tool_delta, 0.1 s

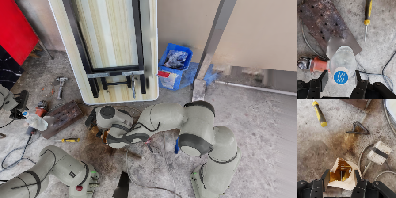R -307 1061 411, -32 94 14, 38 0 92, 50. L -771 967 481, 0 100 0, 8 0 -100, 55. Camera 1240, -1 86 51, 100 1 0

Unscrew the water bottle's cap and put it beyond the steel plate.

R500500500500500500499 L500499501500500500496
